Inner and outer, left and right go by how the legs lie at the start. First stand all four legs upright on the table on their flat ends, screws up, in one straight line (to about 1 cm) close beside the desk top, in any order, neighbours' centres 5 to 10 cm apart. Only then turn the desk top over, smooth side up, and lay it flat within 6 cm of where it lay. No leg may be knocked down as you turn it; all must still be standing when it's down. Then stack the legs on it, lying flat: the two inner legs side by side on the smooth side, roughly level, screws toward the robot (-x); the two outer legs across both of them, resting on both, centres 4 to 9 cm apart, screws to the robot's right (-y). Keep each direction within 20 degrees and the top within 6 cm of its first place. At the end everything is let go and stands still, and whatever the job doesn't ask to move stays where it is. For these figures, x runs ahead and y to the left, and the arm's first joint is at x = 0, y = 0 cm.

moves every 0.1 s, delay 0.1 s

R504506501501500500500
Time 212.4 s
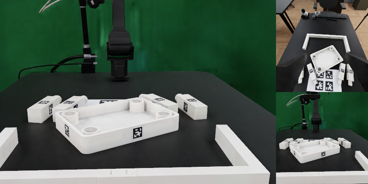C515 R500488413508563423401497487087

R507512503502499499500
R516528507505498499500
R523538510507497499500
R530549513508496499469
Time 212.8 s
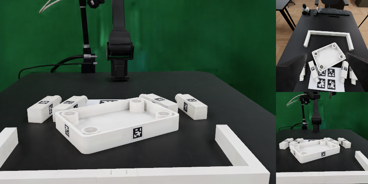C515 R506498416511568427401499484087

R532553513508496499469
R533556514508496500484
R533556514508496501505
R533556514508496502500
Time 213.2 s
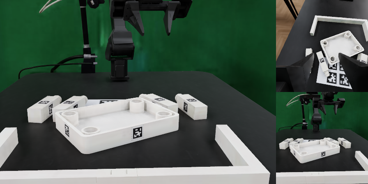C515 R519520421514575436402500479057

R534556514507496502500
R531551513506497502500
R528546512505497502500
R519531508503498502500
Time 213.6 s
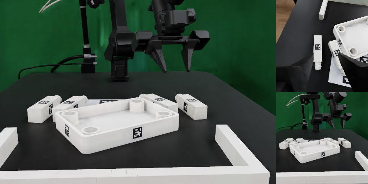C515 R531541427515581444403499474055

R512521505
R505509502
R502503501
hold
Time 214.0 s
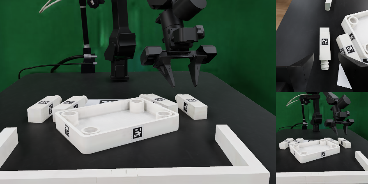C515 R534546428514582445404498473055

hold
R501503499
R500507498
R501514496
R501519494
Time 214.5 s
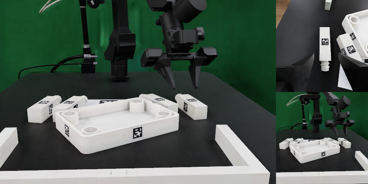C515 R534549427514582444404498473055

R502520494501499500500
R502519495
R501512497
R501507499
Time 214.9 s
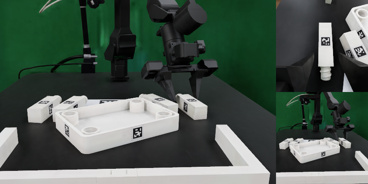C515 R535555425515582445404499473055

R500503500500500500464
R500502500500500500464
R500500500500500500478
R500500500500500500493
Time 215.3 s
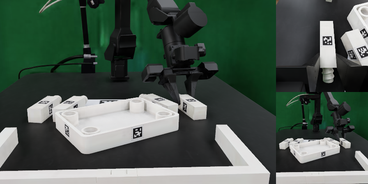C515 R535556425515582445404499473026

R500501500500500500494
R500500500500500500494
R500495500500500500504
R500491499500501499490
R501479491500508493490
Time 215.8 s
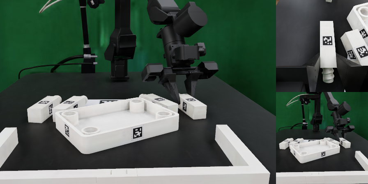C515 R535555425515582445404499473026

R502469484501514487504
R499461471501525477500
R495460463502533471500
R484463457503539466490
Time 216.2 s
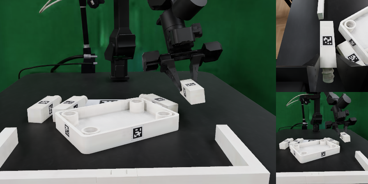C515 R534541415518578441404526505026

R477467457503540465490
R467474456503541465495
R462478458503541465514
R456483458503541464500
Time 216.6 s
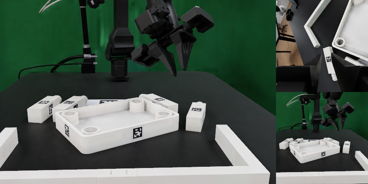C515 R522530397517572433443563554020

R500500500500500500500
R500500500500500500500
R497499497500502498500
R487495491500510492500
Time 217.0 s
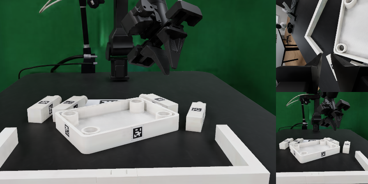C515 R517528392515571431463569562020

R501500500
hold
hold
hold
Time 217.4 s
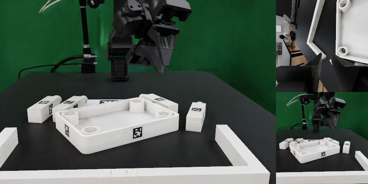C515 R518529393516571431461568561020

R501501501500495505500
R502502501500491509500
R506504503499480521500
R509506505498472530500
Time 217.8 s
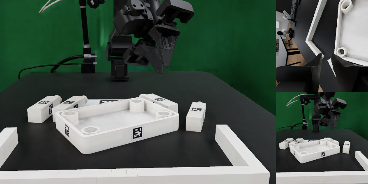C515 R518529393515573433445563555020

R511507507498464536500
R511508508499462538500
R511508507499460538500
R511508507499458538500
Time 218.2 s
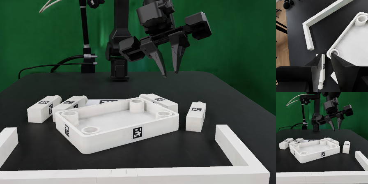C515 R523533397511578439403522511020

R511508507500457537524
R511508507500457537524
R511508507501456535513
R511508507501455535500
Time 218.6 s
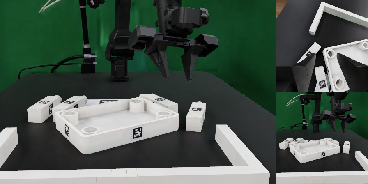C515 R527536400507584445416475452044

R511509508502455534500
R510508507502455534500
R510508507503454533500
R511508507503453532500
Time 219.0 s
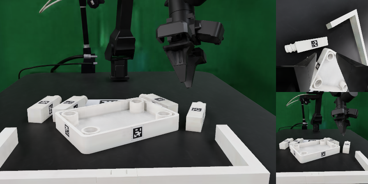C515 R531539403501587451479453414044

R511508507504453531500
R510508507505453531500
R510507508506453530500
R511508508506452529500
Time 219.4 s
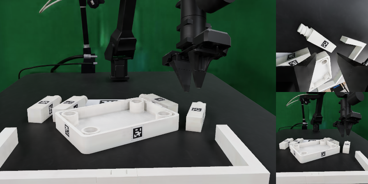C515 R535542406494590457554466423044

R510507507506455527500
R509506505506458525500
R507504503504471517500
R505503502503482510500
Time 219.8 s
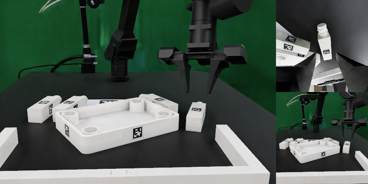C515 R538545408489591460594497466044

R502501501501492505500
R501500500500497502500
hold
hold
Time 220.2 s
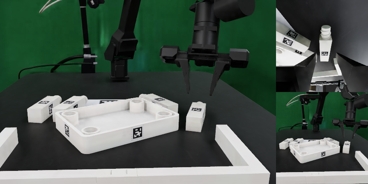C515 R538545409487591460596501471044

hold
R500503499
R499507498
R498515497
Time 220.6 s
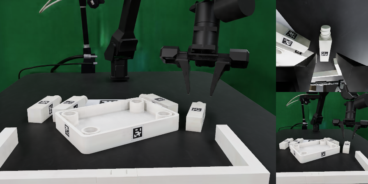C515 R538546408488591460596500471044

R498521495
R498522495
R498518495
R499512497
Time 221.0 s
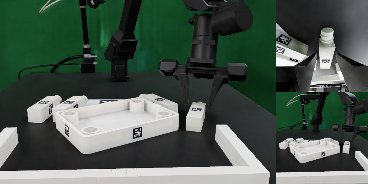C515 R537554406487591460596500471044

R500507498
R500503499500499500475
R500502500500499500475
R500501500501500500488
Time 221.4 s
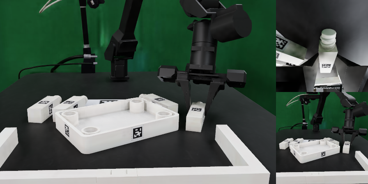C515 R537556406488591460596500472027

R500501500501500500493
R500500500500500500493
R501500500500500499493
hold
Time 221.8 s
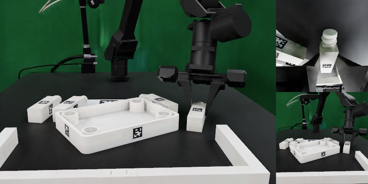C515 R537556406488591460596500472027

hold
R500495500
R500490499500501499490
R500479492496506493490
R501470485492511486490
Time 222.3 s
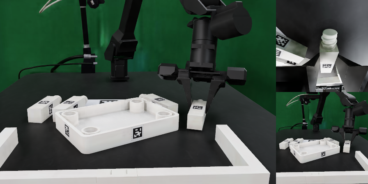C515 R537553405490591460595497470026

R496464474487520476504
R492461466483527468500
R481464461483532463500
R472468461485534461490
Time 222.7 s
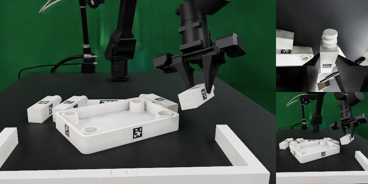C515 R534539393507581442570454445026

R460474462488535461490
R454477463490535461504
R449482464491534460500
R445486466491534459500
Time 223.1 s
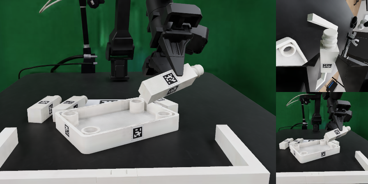C515 R517530378513565425503424435026

R442494468493533458490
R440498470494532457490
R440502472494531456490
R439506473495530456504
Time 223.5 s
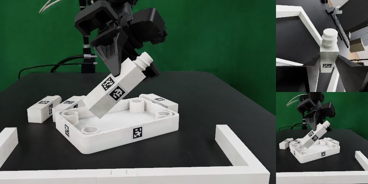C515 R493530365508551414433439457026

R442511476496528456500
R443513478496526456500
R456515483496520464490
R467516487497515473490
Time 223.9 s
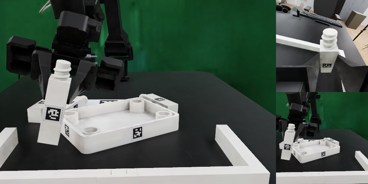C515 R471536356501544410401488493026

R484511493498507486490
R492507497499503494504
R498503499
hold
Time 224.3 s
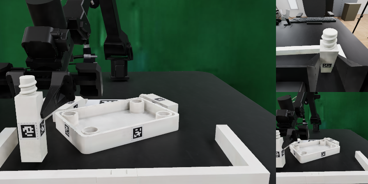C515 R467540354500543410400500500026

hold
R500498500500500500490
hold
R499498500499500500504
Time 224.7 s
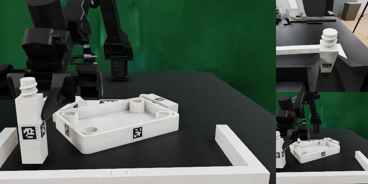C515 R467540354500543410400500500026

R500500500
hold
R500500500500500500490
hold
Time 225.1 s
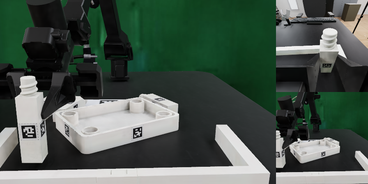C515 R467539354501542409400500499026

R500501500
R500502500500500500504
R500506500
R501509500
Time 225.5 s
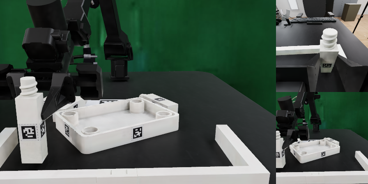C515 R467540354501542409400500499026

R501508501
R500504501500500500490
R500502500500500500520
R500501500500500500521
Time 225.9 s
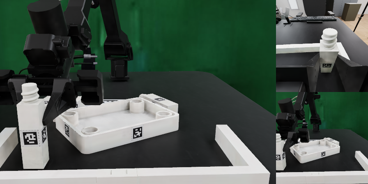C515 R467542355501542409400500499031

R500501500501500500515
hold
hold
hold
